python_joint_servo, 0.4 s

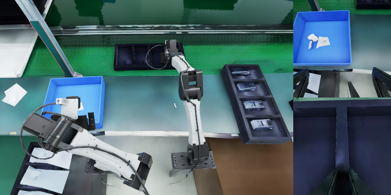R joints 6 152 128 -21 3 5, 668 -150 28, 71 1 -71, 0 -100 -2, 16. L joints 66 43 63 -84 38 55, 148 284 257, 71 6 -70, 5 -100 -4, 98. Camera -127 36 859, 50 -3 -86, -5 -100 1
right.servo_j([0.107, 2.650, 2.227, -0.369, 0.060, 0.088])
right.gripper.move(0.016)
left.servo_j([1.152, 0.758, 1.108, -1.461, 0.668, 0.951])
left.gripper.move(0.098)

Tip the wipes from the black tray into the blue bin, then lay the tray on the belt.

right.servo_j([0.102, 2.677, 2.200, -0.358, 0.072, 0.083])
right.gripper.move(0.064)
